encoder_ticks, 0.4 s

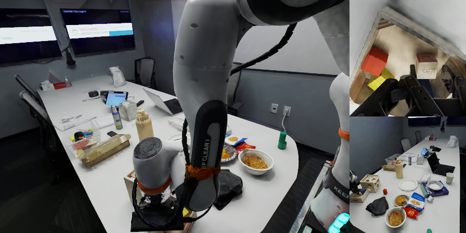R joints 48 36 -8 -131 -23 170 105, 392 326 48, 13 -7 -99, 66 75 3, 42. Camera 42 499 615, 71 -56 -43, -65 -76 -10
2593,2463,1957,553,1781,3982,3246,42

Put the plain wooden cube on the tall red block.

2593,2494,1953,568,1781,3997,3247,41
